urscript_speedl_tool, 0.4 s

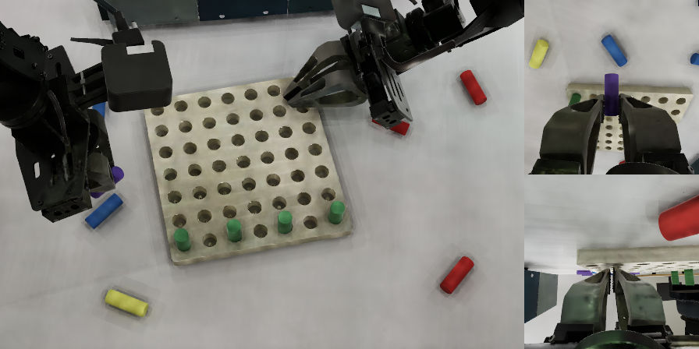R 37 674 402, -82 55 -17, 18 -3 -98, 2. L -146 618 284, 26 97 -1, -23 7 97, 12. Camera 702, 0 91 42, 100 0 0

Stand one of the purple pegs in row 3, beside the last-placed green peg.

speedl(in_tool([0.000, 0.000, 0.000, 0.00, 0.00, 0.00]), a=5) # right
rq_move(252) # right
speedl(in_tool([-0.049, -0.007, 0.013, 0.01, -0.17, 0.01]), a=5) # left
rq_move(255) # left
